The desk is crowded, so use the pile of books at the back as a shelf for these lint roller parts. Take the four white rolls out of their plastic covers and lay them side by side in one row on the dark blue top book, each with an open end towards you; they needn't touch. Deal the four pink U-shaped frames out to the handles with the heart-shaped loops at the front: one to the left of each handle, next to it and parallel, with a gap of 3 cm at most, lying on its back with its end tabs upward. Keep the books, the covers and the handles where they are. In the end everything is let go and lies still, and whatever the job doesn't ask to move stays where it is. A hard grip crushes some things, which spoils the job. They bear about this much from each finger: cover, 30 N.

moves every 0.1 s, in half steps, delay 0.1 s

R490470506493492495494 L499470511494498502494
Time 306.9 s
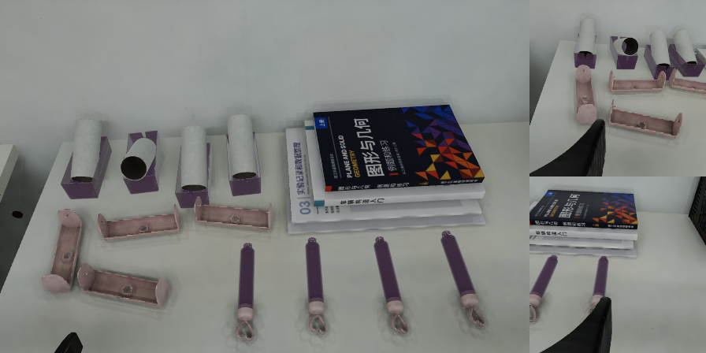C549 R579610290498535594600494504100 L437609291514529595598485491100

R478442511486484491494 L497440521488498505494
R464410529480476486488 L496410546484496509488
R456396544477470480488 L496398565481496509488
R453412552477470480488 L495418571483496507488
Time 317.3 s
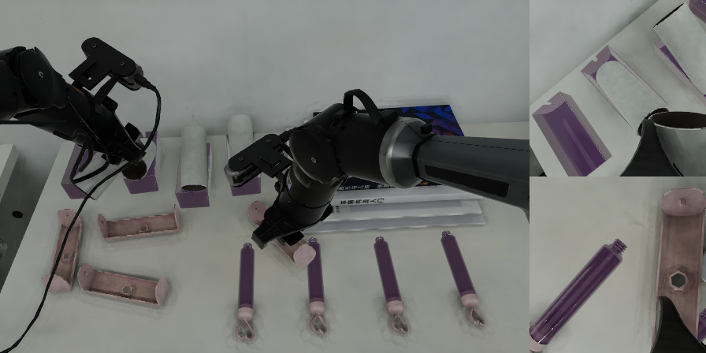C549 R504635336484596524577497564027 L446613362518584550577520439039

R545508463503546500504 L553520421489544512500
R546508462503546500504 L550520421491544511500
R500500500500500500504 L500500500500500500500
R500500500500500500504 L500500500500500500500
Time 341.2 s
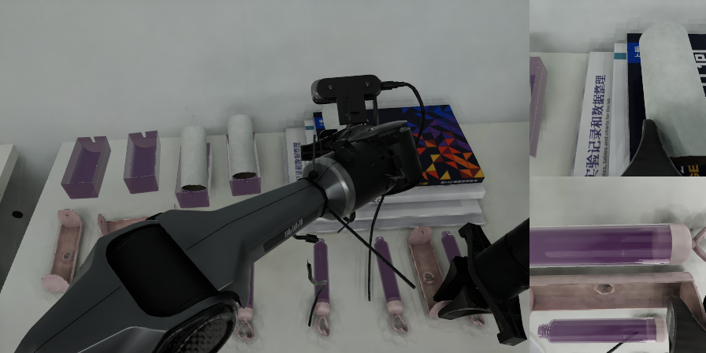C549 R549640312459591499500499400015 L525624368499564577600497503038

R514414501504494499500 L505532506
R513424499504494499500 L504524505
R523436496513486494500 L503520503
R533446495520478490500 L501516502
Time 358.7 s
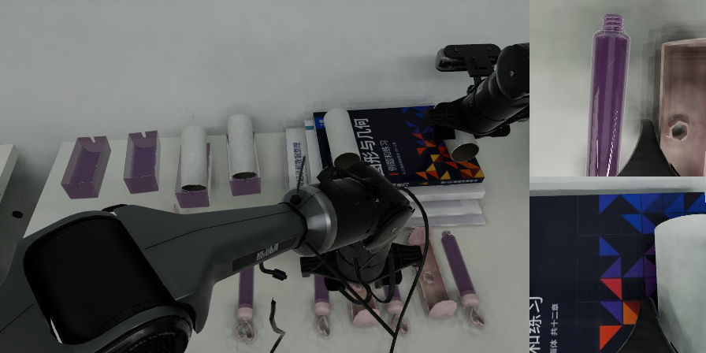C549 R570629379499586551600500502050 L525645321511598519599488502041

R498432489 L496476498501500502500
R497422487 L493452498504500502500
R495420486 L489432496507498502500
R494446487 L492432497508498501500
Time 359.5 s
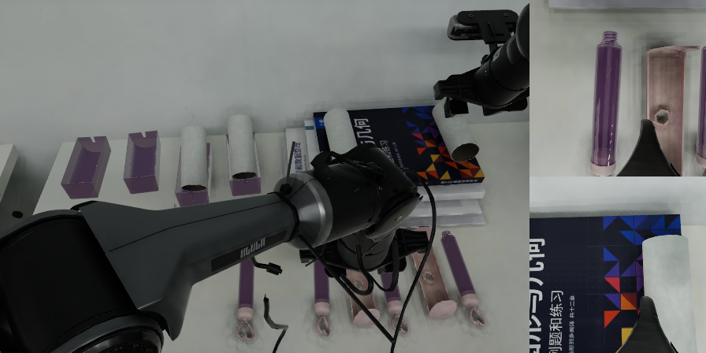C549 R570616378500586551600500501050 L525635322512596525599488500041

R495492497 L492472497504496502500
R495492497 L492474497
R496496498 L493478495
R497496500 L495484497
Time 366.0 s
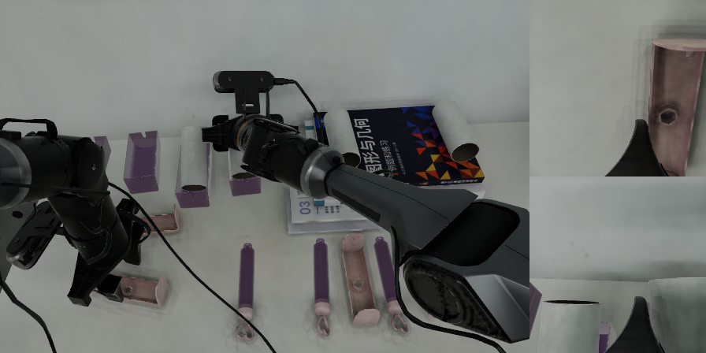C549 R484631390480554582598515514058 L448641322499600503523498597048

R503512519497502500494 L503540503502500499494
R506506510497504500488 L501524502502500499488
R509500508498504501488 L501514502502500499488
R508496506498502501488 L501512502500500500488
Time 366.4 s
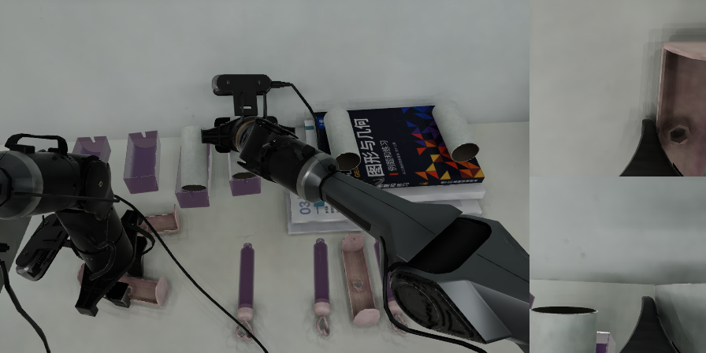C549 R483634392479555581598515515046 L448646322499600503522498598036

R504494505500502503488 L503512503500500500488
R501494504501500502488 L501510502500500500488
R498492504503500503488 L502510499500500500494
R496478501504500505488 L502498499500500500494
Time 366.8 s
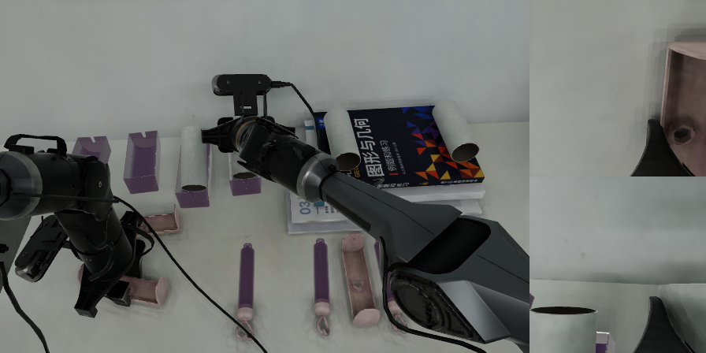C549 R483634392479555581598515515039 L448646322499600502522498598032

R495466497504500505494 L502484499497500500494
R496446493507500505494 L500466497497500500504
R501428492510502505494 L500446500
R499410487515502505504 L500432500
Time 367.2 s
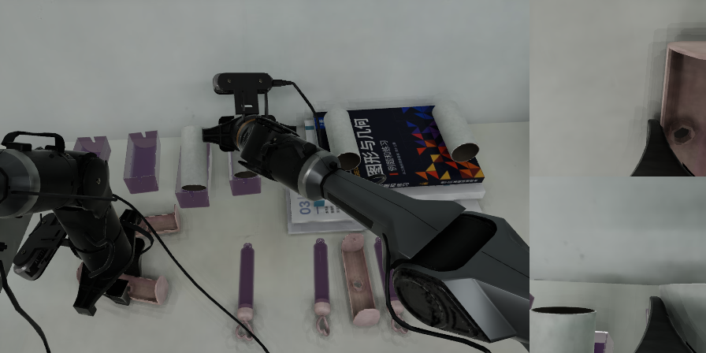C549 R484632392480554582598514515039 L448643322499600502522498598032

R497404484519502507500 L500426500
R495428488517500507500 L502448499
R495454494510500505500 L502470499
R497474500 L500488500
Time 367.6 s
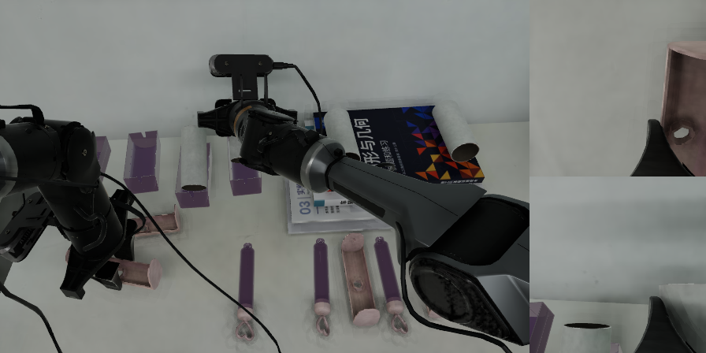C549 R483621390480547586598515515039 L448634322500600502522498598032

R500484500 L500492500
R500484500 L501492502
R500484500 L501492502
R500484500 L501494502
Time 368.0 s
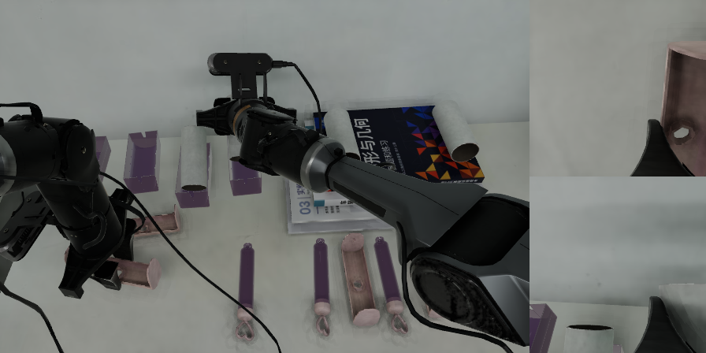C549 R483620390479546586598515515039 L448634322500600502522499598032

R500488500
R500492500
R500496500
hold
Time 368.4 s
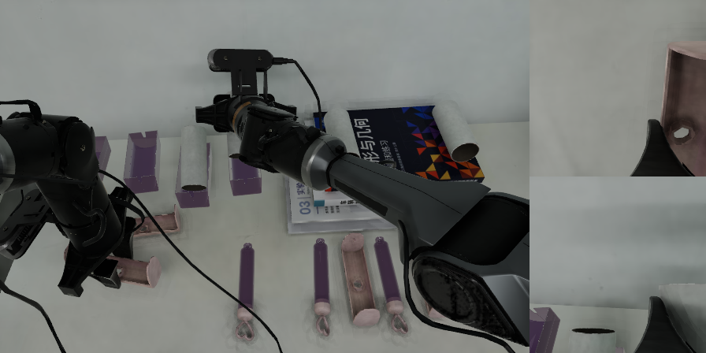C549 R483619390479546586598516515039 L448633322500600502522499598032

hold
R522478507500504500500 L510500502500512500500
R546460513499508498500 L521502503500522500500
R553456515500508497500 L524504503500526500500
R564452515499510496500 L527508500498530501500
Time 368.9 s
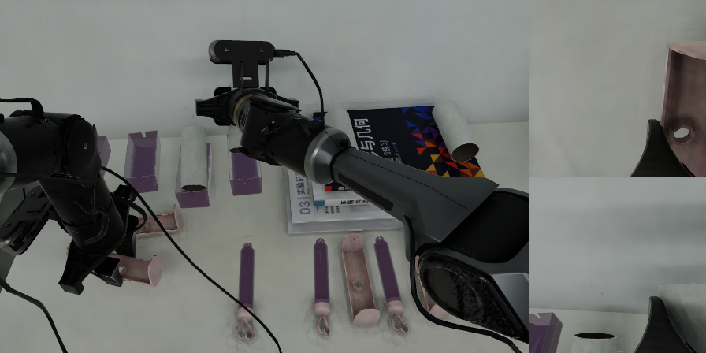C549 R485614390479545587598516514039 L450632322500600502527498596032

R570454513497510497500 L527510500498534501500
R567460510496510495500 L525512502498534501500
R573466510495510494500 L528514502498540501500
R581476511492510491500 L532514504498544501500
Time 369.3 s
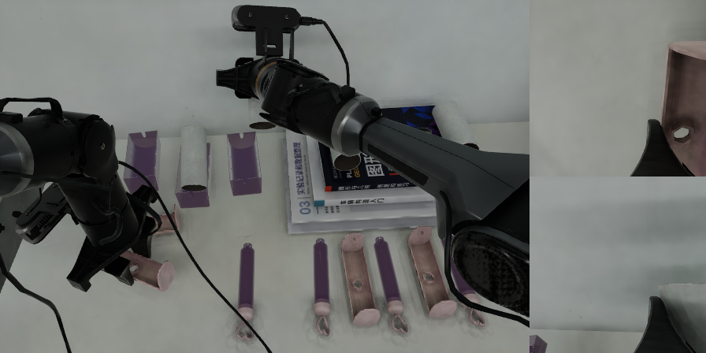C549 R494604392484545588598516510039 L454633322501600503543497590032

R591492510488510489500 L537514502498550501500
R597502511485510489500 L538514504500552500500
R599512509482510489500 L538516501501552502500
R597518508481510487500 L540516503501552502500
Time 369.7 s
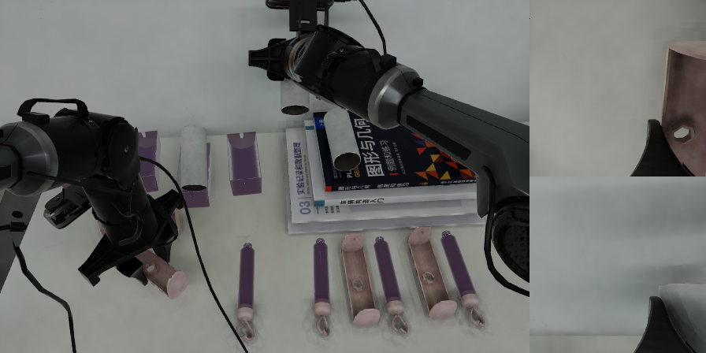C549 R507600394490551586599511504039 L459634322501600502565498576032

R598520502479508489500 L540516503501552502500
R597520498479508489500 L538514504501554502500
R595520493478506490500 L540514503501554502500
R596520491478504490500 L540514503501554502500
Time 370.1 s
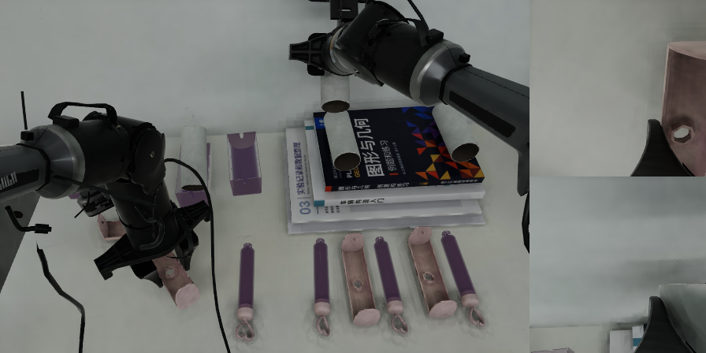C549 R523601394497559580600506499039 L464635321502600501583498555032

R594520486476502491500 L540514500503552503500
R595522483476502494500 L538516498503552503500
R591528479475500496500 L537514500504548502500
R587536477473498497500 L535514501503546500500
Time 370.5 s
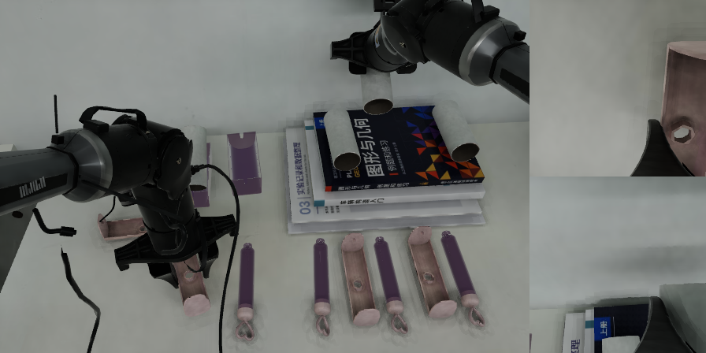C549 R537603392500569573600502498039 L470636320502600500595498530032

R575556479470496497500 L532514504503542500500
R565572480470496497500 L530514503503538500500
R543562486477498499500 L521512503503526500500
R535574488477498499500 L518518503503522500500
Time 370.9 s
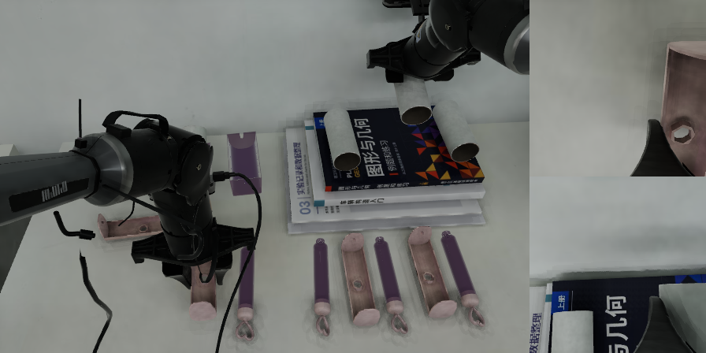C549 R549608388500578563600500499039 L474637319502600500600498509032

R532588491476498500500 L518526503503522500500
R530594492477498499500 L514540504503518500500
R527594495480498499500 L508548503503512500500
R520582498486500499500 L504546502501506502500
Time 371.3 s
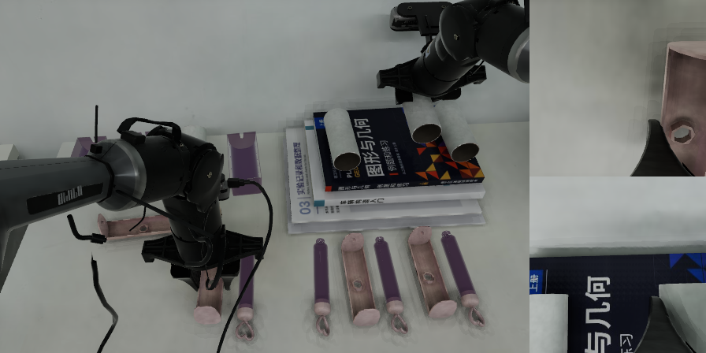C549 R553618387499584555600500501039 L476640320503600500600497499032

R513572499493500501500 L502540499
R508558503 L502528499
R507546505 L500522500
R507532505 L500516500501502502514
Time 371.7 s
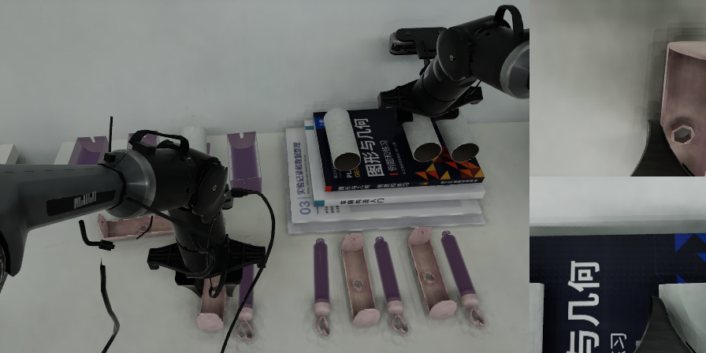C549 R554627386499586551600500502039 L477644320503600500600497499032

R507524505 L500516500501502502509
R508520503500502500514 L499514498
R508520503500502500511 L499512498
R508520503498502501506 L499498498
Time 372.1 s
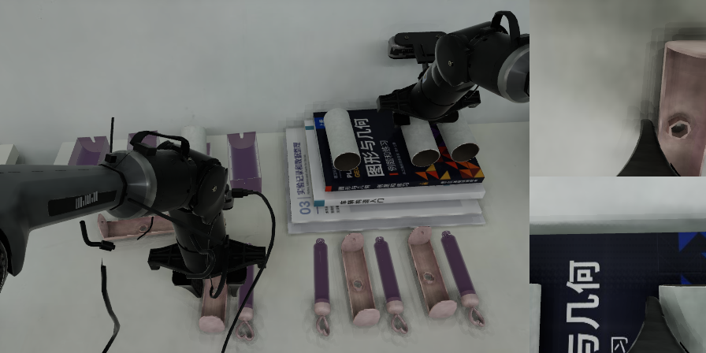C549 R554628386499586551600500502047 L477644320503600500600497499041

R510520502 L497482500
R506502498 L497460500
R502480496 L498442501
R498454491 L496434501
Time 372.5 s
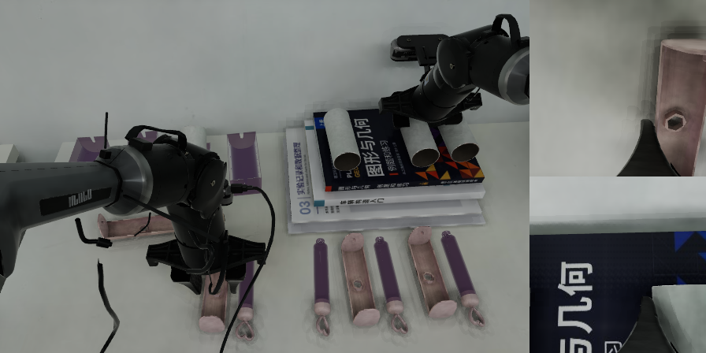C549 R555629387499586551600500502050 L477641320503600500600497499041

R495434488 L494434500501500502500
R494432490 L494456500
R492444491 L494480500
R492462491 L496496501
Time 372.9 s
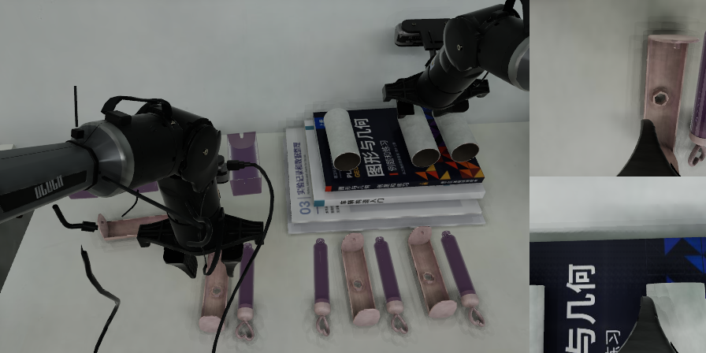C549 R555622386499586551600500501050 L477631320503600501600497498041

R495472491 L494502502
R493472492 L495502504
R493468492 L495500504
R493468492 L497502503
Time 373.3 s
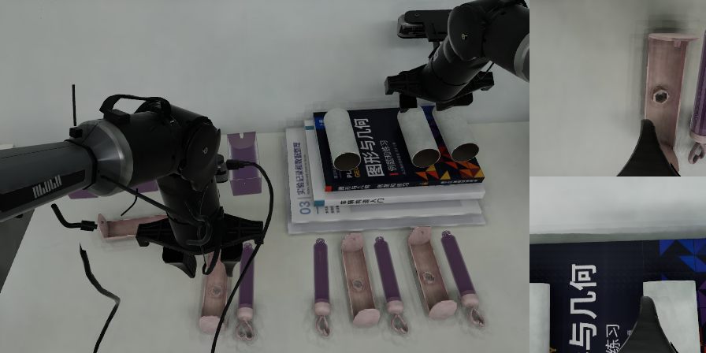C549 R555619385500586551600500501050 L477631320503600501600497498041

R492474494
R493480495
R492486497
R492486497
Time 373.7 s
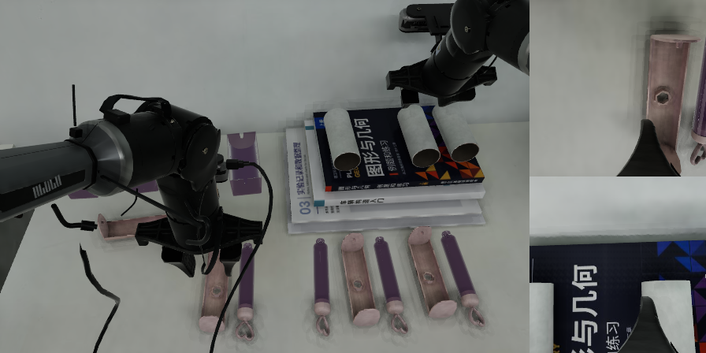C549 R556617385500586551600500500050 L476631320503600501600497498041

R492488497
R493488495
R493490495
R496492498
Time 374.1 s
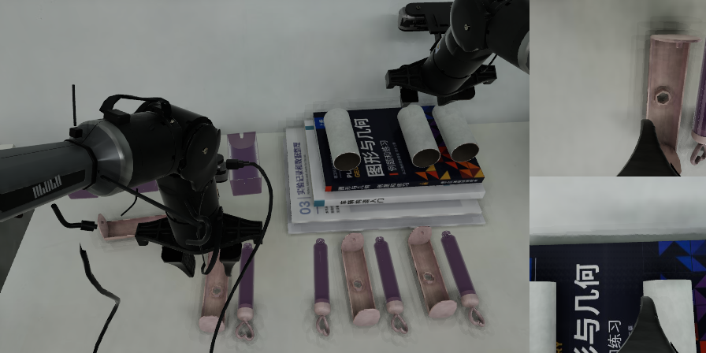C549 R555616385499586551600500501050 L476631320503600501600497498041

R497494500
hold
hold
hold
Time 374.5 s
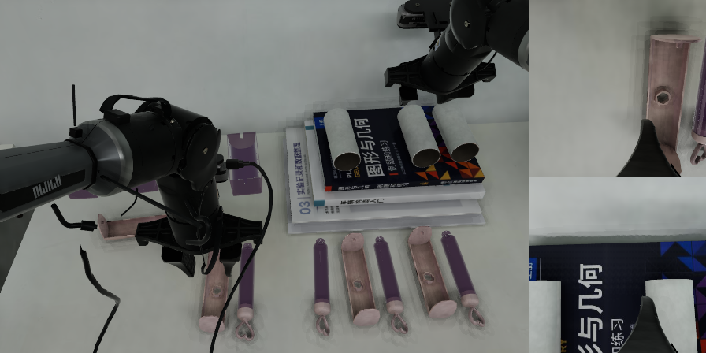C549 R554615385499586551600500501050 L476631320503600501600497498041

hold
L498494525507498499500
L500490551514498498500
L498486574520498498518
L496484589523498499518
L494484593524498497509
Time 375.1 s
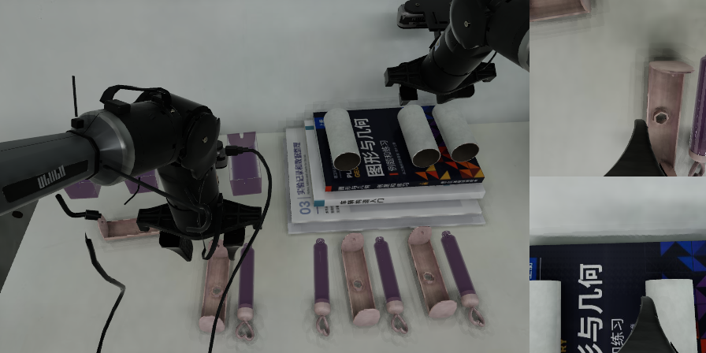C549 R554615385499586551600500501050 L476629327503600507600498498053

L491482593526498496500
L490480591527498498500
L487480591526498499500
L487478591526498499500
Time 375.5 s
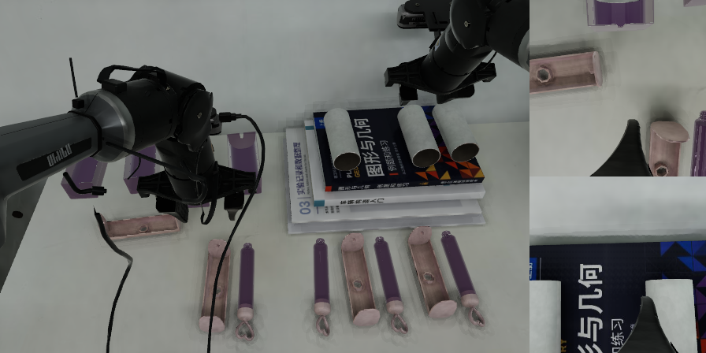C549 R554615385499586551600500501050 L474627342503598520600497500058

L484476591526498499500
L481474591526498499500
L480472589527498500500
L476470585527500500500
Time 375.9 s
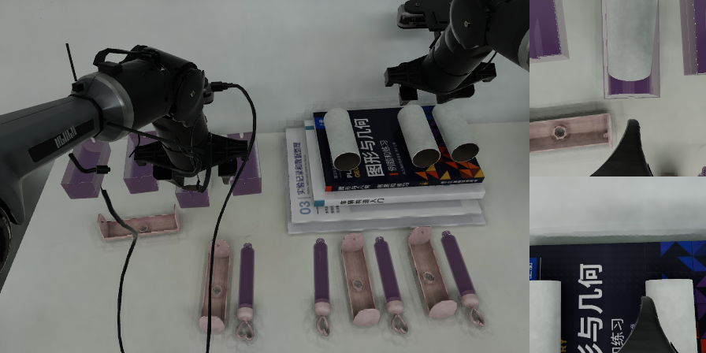C549 R554615385499586551600500501050 L472624356503595532600497501058

L478472578524500500500
L483476560521500500500
L485478550518500500500
L489480545516500500500
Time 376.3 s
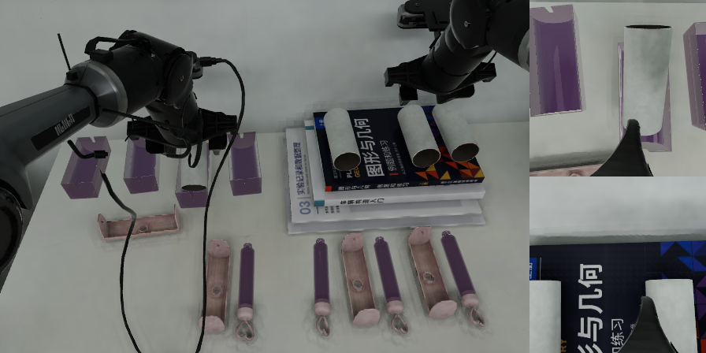C549 R554615385499586551600500501050 L468621367502590543600497501058

L490482540513500499500
L491484535511500501500
L493486528510500499500
L493486525510500499500
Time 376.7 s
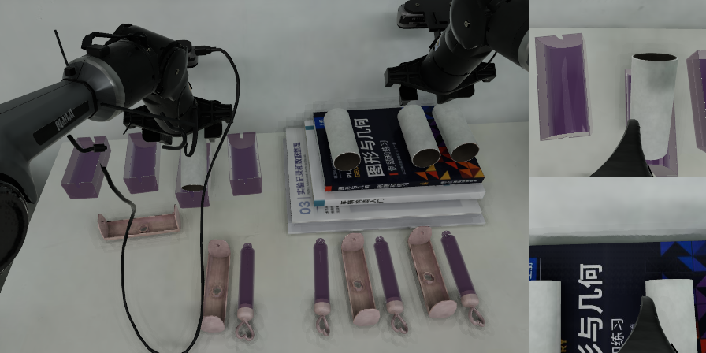C549 R554615385499586551600500501050 L466620372501588547600497502058

L494486524510500499500
L494486524510500499500
L496486525510500499500
L496488522507500499500
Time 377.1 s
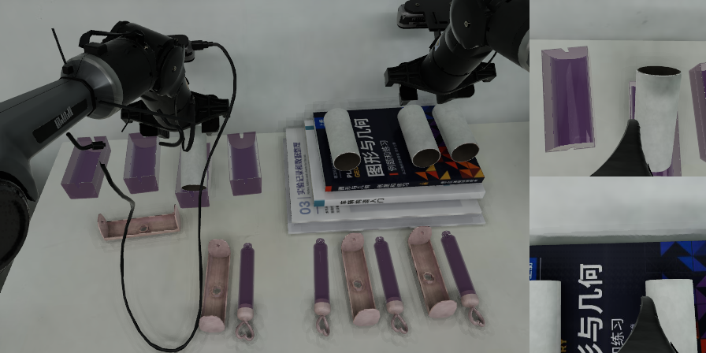C549 R554615385499586551600500501050 L465619375501587550600498502058

L496490517507500499500
L499492511
L499494508
L501494507
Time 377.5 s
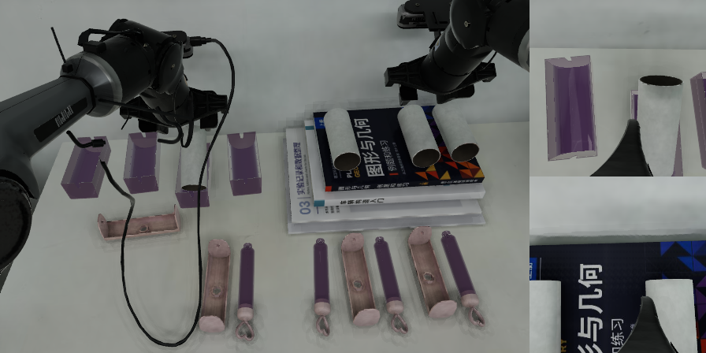C549 R554615385499586551600500501050 L465618376501586551600498502058

L501494507
L501496504
L500496503
hold
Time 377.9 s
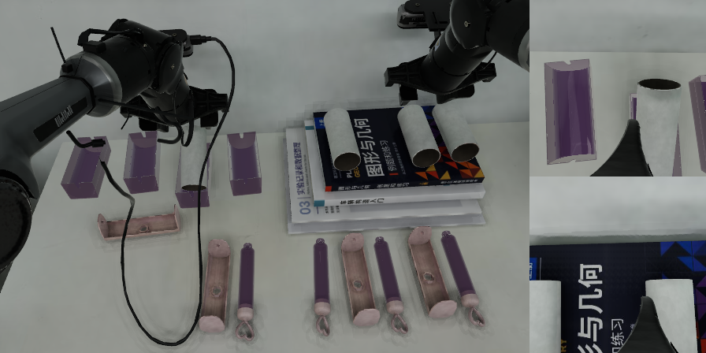C549 R554615385499586551600500501050 L465618377501585553600497502058

hold
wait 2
L499518508
L499536517
L497554527
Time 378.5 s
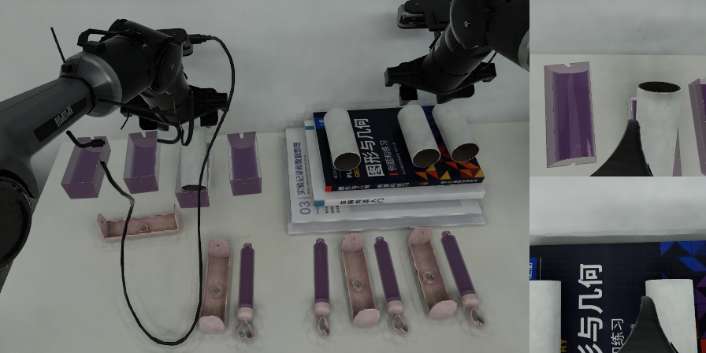C549 R554615385499586551600500501050 L465618378502585553600497501058

L498564531498500501500
L498558531
L501550528
L501536523500500500494
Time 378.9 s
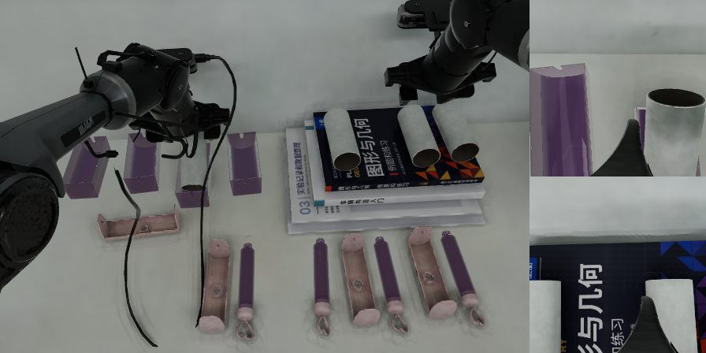C549 R554615385499586551600500501050 L464629382501585552600498501058

L502526520502500499494
L501514513502500499488
L502506509502500499488
L501500504502500499488
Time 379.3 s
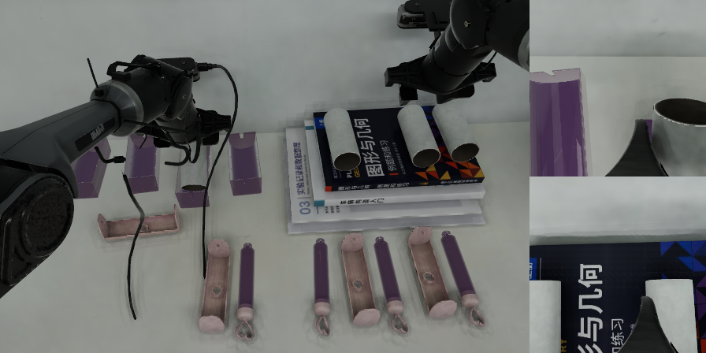C549 R554615385499586551600500501050 L464633384501585552600498501045

L503500503500500500488
L503500503500500500488
L503500503500500500488
L502490499500500500488
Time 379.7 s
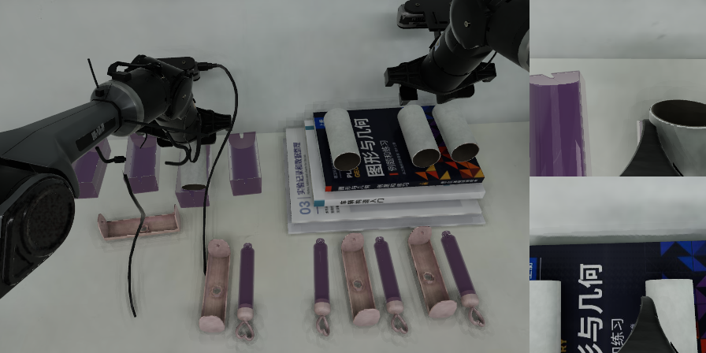C549 R554615385499586551600500501050 L464633385501585553600498501039

L502478496500500500494
L502456493500500500494
L501436489500500500494
L502420487500500500504
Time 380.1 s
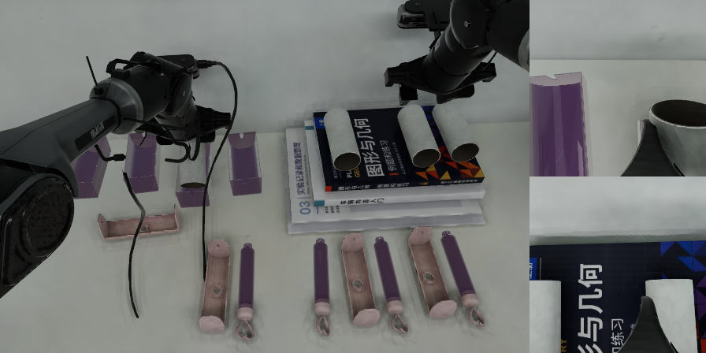C549 R554615385499586551600500501050 L464631385500585553600499501038

L504414486
L504440486
L505468488
L505486490
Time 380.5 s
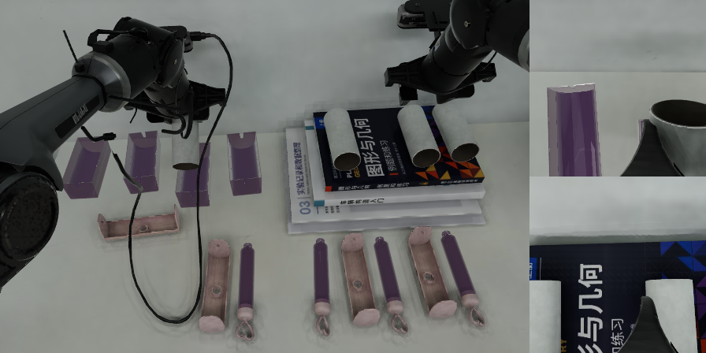C549 R554615385499586551600500501050 L463620384500584554600499502038

L505494493
L505494493
L506494495
L505494496
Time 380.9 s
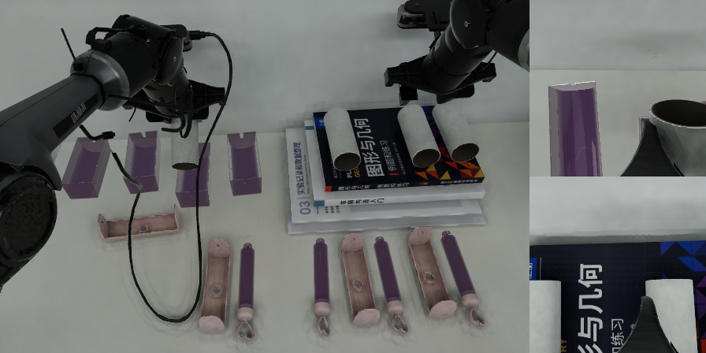C549 R554615385499586551600500501050 L463620383500585553600499502038

L503492497
L503494497
L502496499
hold
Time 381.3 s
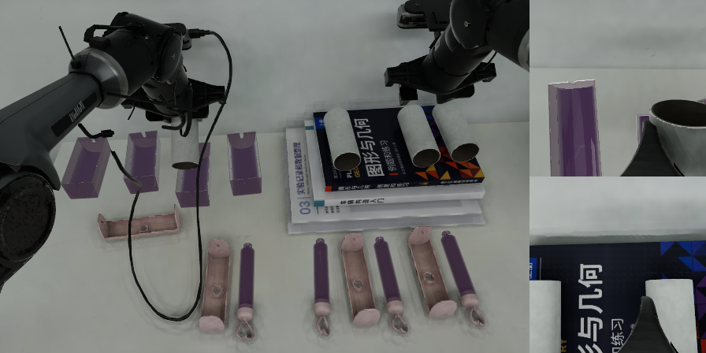C549 R554615385499586551600500501050 L463619383500585553600499502038

hold
hold
L509490476498496494500
L516480451496492490500
L516478430494486487500
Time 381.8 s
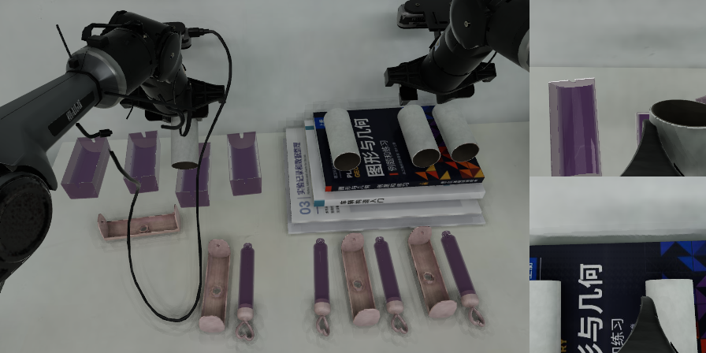C549 R554615385499586551600500501050 L464617381501585552600498502038

L511482424492482485500
L505496421490480485500
L501508422490480485500
L499518421488478486500
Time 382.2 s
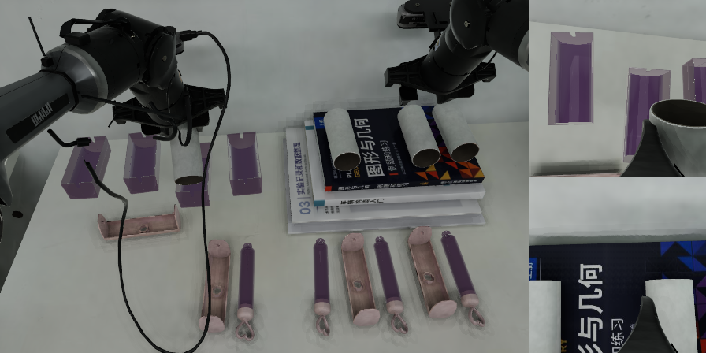C549 R554615385499586551600500501050 L465614368502588548599491511038

L501520422488478486500
L499520423487478488500
L496522423488480489500
L494524423488480489500
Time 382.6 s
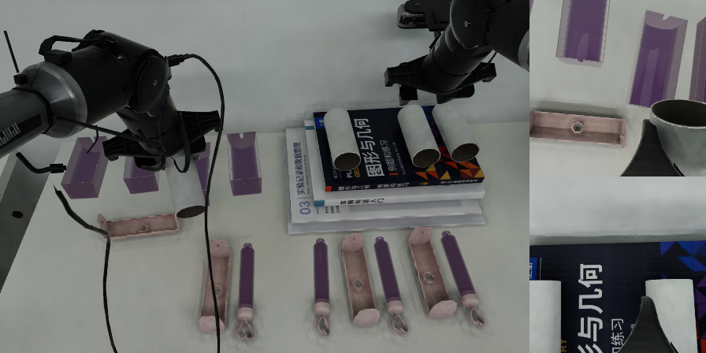C549 R554615385499586551600500501050 L465616354502591542596487524038

L492524422488480489500
L494524423489480491500
L492524424489480491500
L491526423488480492500
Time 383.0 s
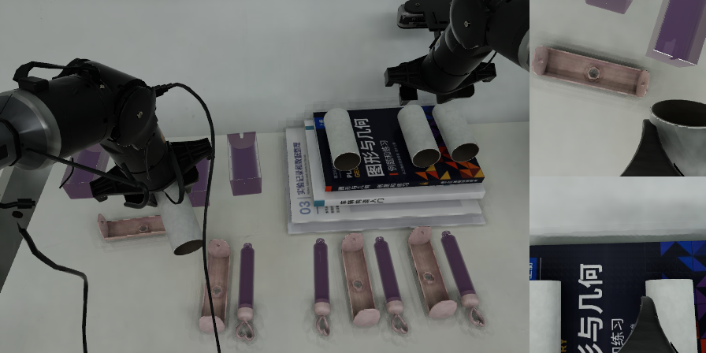C549 R554615385499586551600500501050 L464619341502594535593485535038

L488528423489478494500
L486528424488478495500
L486530424488478495500
L485534425488480495500
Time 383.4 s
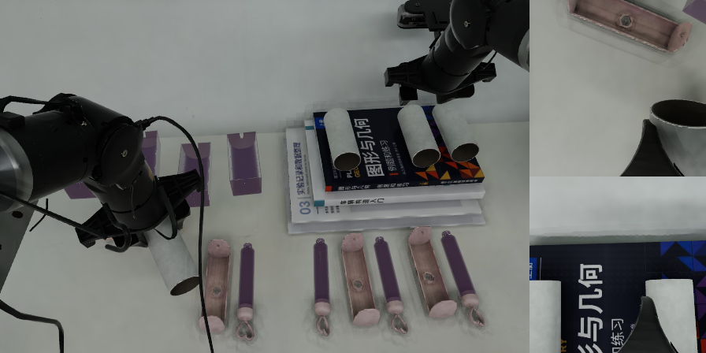C549 R554615385499586551600500501050 L462622327502596529588485546038

L485538425486480496500
L485544428486482499500
L485548431484482500500
L484552434481482503500
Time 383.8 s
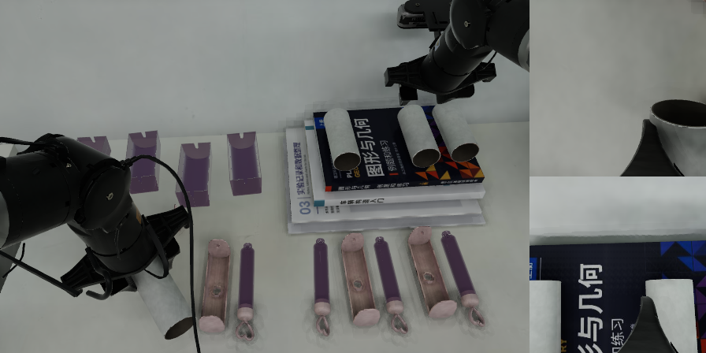C549 R554615385499586551600500501050 L459627315500598521582488555038

L483556435480482504500
L485558447483484505500
L487560455484488503500
L492558473490492504500
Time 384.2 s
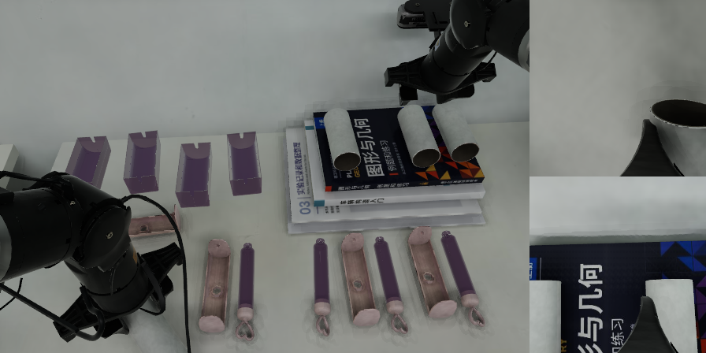C549 R554615385499586551600500501050 L457634305497599512578495563038

L495556486494496502500
L496546493
L496536495
L496526495
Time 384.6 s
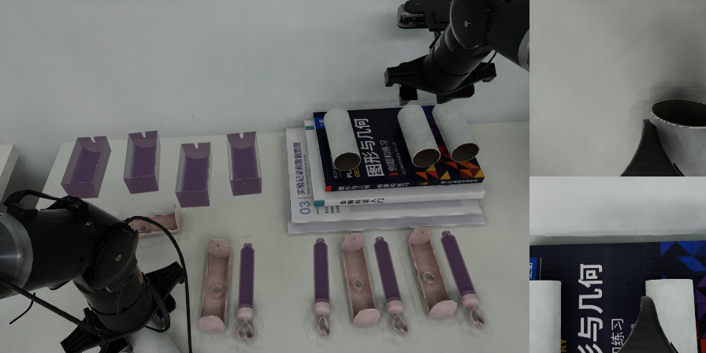C549 R554615385499586551600500501050 L457641303496599509576497565038

L493520495
L493518495497500503514
L493516492497500503512
L493514492497500503507
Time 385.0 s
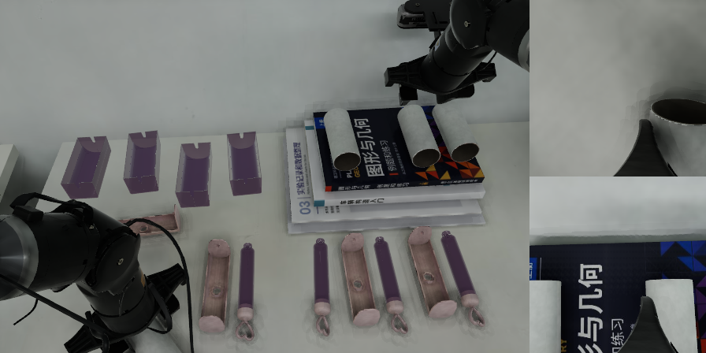C549 R554615385499586551600500501050 L457642303497599510576496565046

L493514492
L492498494
L493482495
L495458497
